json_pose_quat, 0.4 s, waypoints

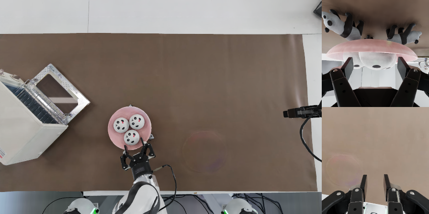R 486 -433 309, -1 15 -99, 7 -99 -15, 29. L 374 115 91, 77 34 -54, -41 91 -3, 76. Camera 448 -7 879, 11 0 -99, 0 -100 0
{"right": {"position": [0.486, -0.433, 0.309], "rotation": [0.076, -0.996, -0.037, 0.004], "gripper": 0.029}, "left": {"position": [0.374, 0.115, 0.091], "rotation": [0.471, -0.192, 0.856, 0.091], "gripper": 0.076}}

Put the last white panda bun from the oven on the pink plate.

{"left": {"position": [0.335, 0.121, 0.180], "rotation": [0.473, -0.182, 0.856, 0.100], "gripper": 0.088}}
